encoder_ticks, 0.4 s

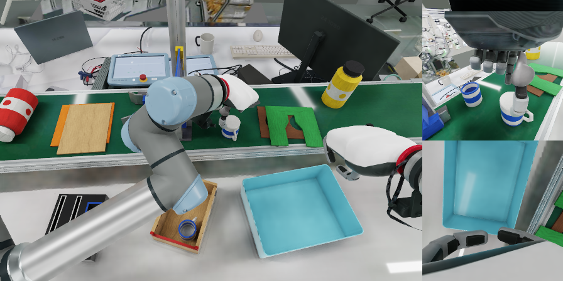R joints 37 -100 146 -68 -296 -277, 452 -327 317, 3 0 -100, 94 34 2, 11, tips -25 106 202, -23 134 206, -33 93 138, -54 91 136, -77 93 132. L joints -34 -149 -86 -130 273 -68, 651 -101 263, 0 0 -100, 72 -69 1, 68, tips 5 84 205, 6 173 204, 21 107 130, 41 110 127, 63 116 119. Camera 182 11 825, 56 -6 -83, -4 -100 5
2474,913,3707,1270,-1320,-1104,11,-25,106,202,-23,134,206,-33,93,138,-54,91,136,-77,93,132,1661,358,1068,574,5151,1276,68,5,84,205,6,173,204,21,107,130,41,110,127,63,116,119

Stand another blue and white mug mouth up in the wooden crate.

2474,913,3707,1270,-1320,-1104,17,-25,107,201,-23,133,206,-33,93,138,-54,91,136,-77,93,132,1665,361,1080,561,5157,1277,75,5,85,205,6,173,204,21,107,130,41,110,127,63,116,119
